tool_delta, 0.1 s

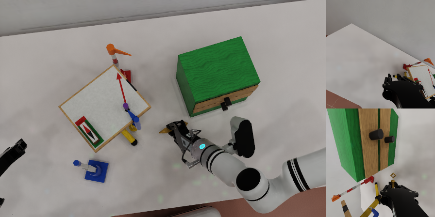R 24 881 180, -46 75 48, 25 63 -74, 14. L -314 704 102, -4 85 53, 82 -27 50, 27. Camera 935, 0 97 26, 100 0 0

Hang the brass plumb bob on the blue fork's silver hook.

R500499502503498489486
